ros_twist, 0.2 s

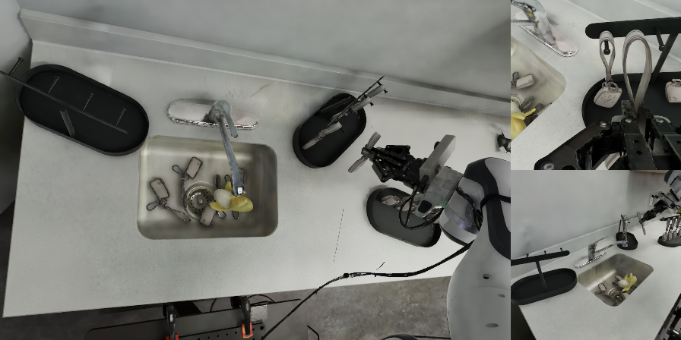R 609 -379 341, 56 50 -66, 62 -78 -6, 10. Camera 441 204 1018, 15 -36 -92, -4 -93 36

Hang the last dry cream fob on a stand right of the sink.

twist: {linear: {x: 0.059, y: -0.009, z: -0.084}, angular: {x: 0.10, y: 0.00, z: -0.08}}
gripper: {position: 0.000}
